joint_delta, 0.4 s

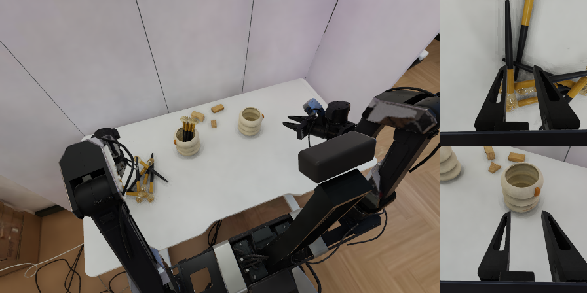R joints 7 106 -10 -71 17 -7, 348 -239 187, 83 40 -38, 43 -90 0, 35. L joints 5 126 -76 29 16 -56, 388 413 103, 17 30 -94, 89 -46 1, 31. Camera -44 193 802, 51 -21 -83, -37 -93 0

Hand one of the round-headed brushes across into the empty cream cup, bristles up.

R500500500500500500501 L556553477530403536497
